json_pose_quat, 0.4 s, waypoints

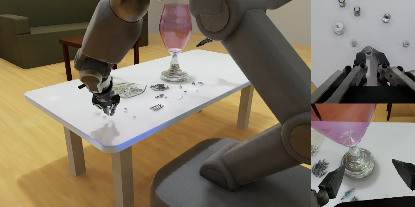R 309 -341 190, 80 19 -57, 25 -97 2, 88. L 246 289 31, 41 -43 -80, -72 -70 1, 14. Camera -487 802 452, 64 -66 -40, -72 -70 0
{"right": {"position": [0.309, -0.341, 0.190], "rotation": [0.049, -0.877, -0.116, -0.463], "gripper": 0.088}, "left": {"position": [0.246, 0.289, 0.031], "rotation": [0.126, 0.874, -0.369, 0.289], "gripper": 0.014}}

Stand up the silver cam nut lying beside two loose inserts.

{"left": {"position": [0.251, 0.275, 0.046], "rotation": [0.027, 0.977, -0.163, 0.137], "gripper": 0.000}}
